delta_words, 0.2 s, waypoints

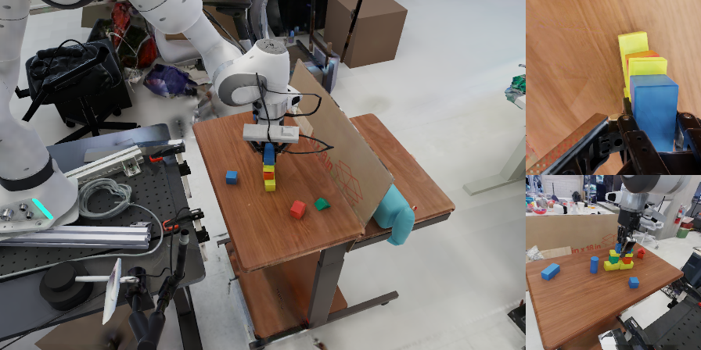R 15 759 774, 0 100 0, -100 0 7, 30. Camera 837, 0 73 68, 100 1 0

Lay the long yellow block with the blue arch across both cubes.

R right 0 open 31
